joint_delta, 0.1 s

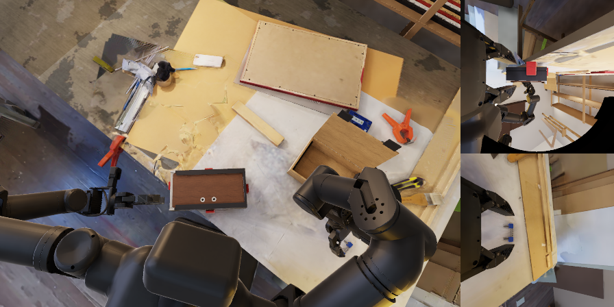R joints 53 -158 -15 -115 80 -70 -4, 248 -452 46, -30 -64 -71, -90 43 0, 80. L joints 103 80 37 -114 109 13 -64, 165 226 43, 39 -92 0, 0 0 100, 62. Camera 158 -38 957, 27 9 -96, 36 -93 1

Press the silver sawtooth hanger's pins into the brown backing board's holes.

R499502502498501502501501 L500500500500500500500499
